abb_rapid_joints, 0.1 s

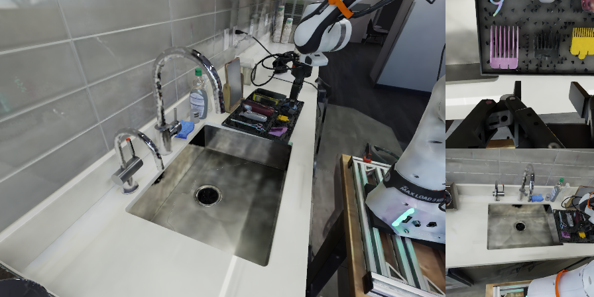R joints -6 2 -37 -140 2 142 139, 355 -328 312, 0 0 -100, -7 -100 0, 57. Camera 337 568 688, 26 -75 -60, -93 -37 5
MoveAbsJ [-5.8,2.0,-36.7,-139.9,2.5,142.1,138.8], vmax, fine, tool0;
g_MoveTo 56.8;

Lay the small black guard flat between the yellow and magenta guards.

Stop;
